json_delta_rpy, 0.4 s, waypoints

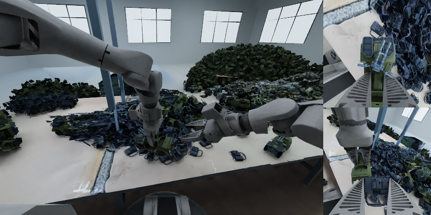R 229 -82 239, 54 62 -57, 83 -48 27, 64. L 249 61 166, 23 -4 -97, 91 -35 23, 29. Base. Camera -241 26 605, 89 0 -46, 0 -100 0

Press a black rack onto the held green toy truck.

{"right": {"position": {"x": -25.9, "y": 26.8, "z": -10.7}, "rotation": {"roll": -1.7, "pitch": 2.8, "yaw": 6.2}, "grip": 0.19}, "left": {"position": {"x": 0.0, "y": -0.1, "z": 0.1}, "rotation": {"roll": 0.0, "pitch": 0.0, "yaw": 0.1}, "grip": 0.00}}
